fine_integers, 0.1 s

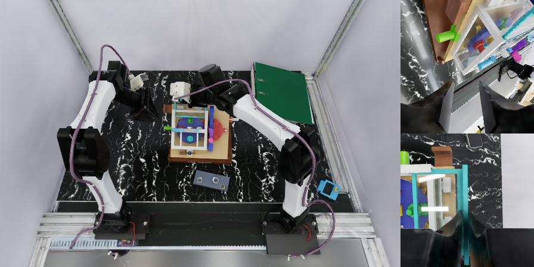R 410 54 242, 44 70 -57, 82 -5 57, 7. L 347 190 205, 15 -63 -76, -2 -78 63, 36. Camera -178 10 968, 51 1 -86, 0 -100 -1
41038,5370,24194,-16937,-20879,-13981,652,34704,18984,20501,24512,369,1954,3568

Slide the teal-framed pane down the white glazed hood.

40196,5408,23450,-16780,-20835,-13997,0,34709,18990,20477,24514,373,1937,3632
